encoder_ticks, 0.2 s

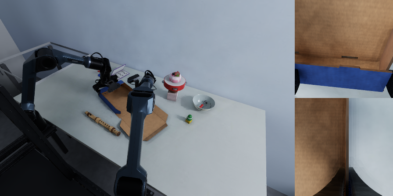R joints 24 144 -115 35 49 -67, 480 20 22, 18 54 -82, 95 -31 0, 2. L joints -29 120 -86 27 64 66, 397 193 57, 19 34 -92, -95 29 -9, 100. Camera -109 -429 657, 63 39 -67, 52 -85 0
2317,3683,740,2448,2604,1289,2,1720,3418,1073,2351,2776,2795,100

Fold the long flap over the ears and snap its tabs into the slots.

2312,3687,741,2440,2611,1288,0,1735,3428,1078,2362,2781,2796,100
